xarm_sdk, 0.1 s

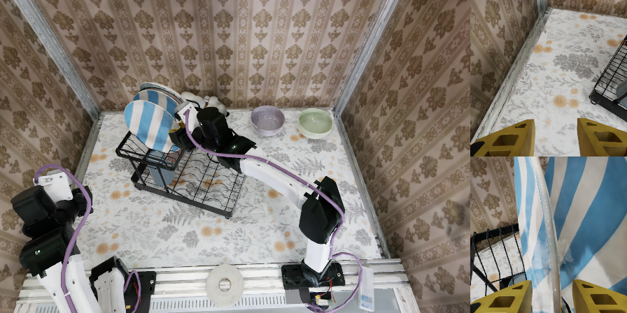R 381 116 315, 57 76 -30, 78 -62 -7, 27. L 197 385 270, 80 25 -55, 30 -95 0, 30. Camera -136 -34 924, 56 -3 -83, -4 -100 1
right.set_servo_cartesian([381.0, 115.9, 314.9, -167.4, -71.8, 39.9])
right.set_gripper_position(240)
left.set_servo_cartesian([197.4, 385.2, 269.7, 179.6, -56.6, 17.7])
left.set_gripper_position(263)

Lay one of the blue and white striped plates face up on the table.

right.set_servo_cartesian([379.3, 111.5, 318.8, -166.6, -70.9, 38.6])
right.set_gripper_position(231)
left.set_servo_cartesian([197.4, 384.9, 269.6, 179.6, -56.6, 17.7])
left.set_gripper_position(261)
